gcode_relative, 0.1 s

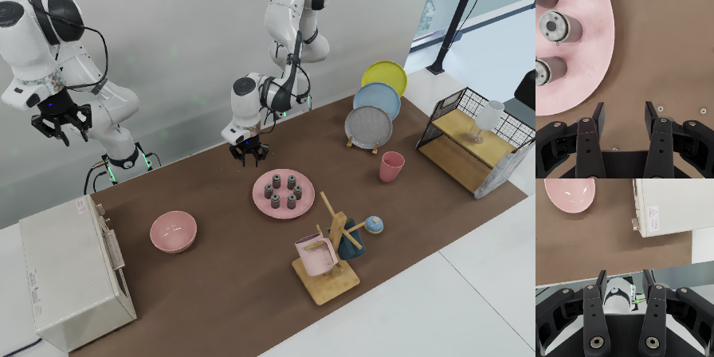R 317 -500 411, 0 0 -100, -16 -99 0, 44. L 361 -17 87, 1 1 -100, -54 -84 -1, 44. Camera 1169 -395 1100, -55 31 -78, 49 87 0

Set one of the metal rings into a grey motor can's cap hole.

T1 G91 G1 X0.0 Y0.0 Z0.0 A0.0 B0.0 C0.0 S44.0
T2 G91 G1 X-6.6 Y-4.1 Z-5.0 A0.0 B0.0 C0.0 S44.4
